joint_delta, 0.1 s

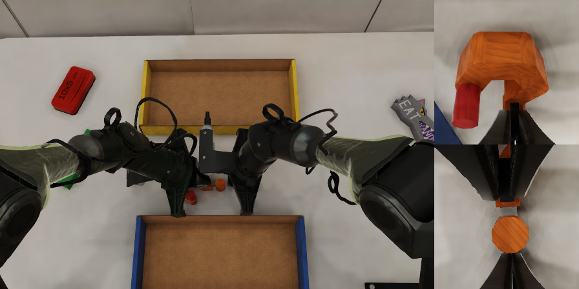R joints 40 118 -64 18 32 -66, 270 -25 21, -1 26 -97, 100 2 -1, 0. L joints -30 112 -51 -63 31 -66, 267 37 45, 1 -55 -84, 100 2 0, 5. Camera -9 -11 857, 40 2 -92, 0 -100 -2

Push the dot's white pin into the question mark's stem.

R509504494499496511500 L497499498508497490495
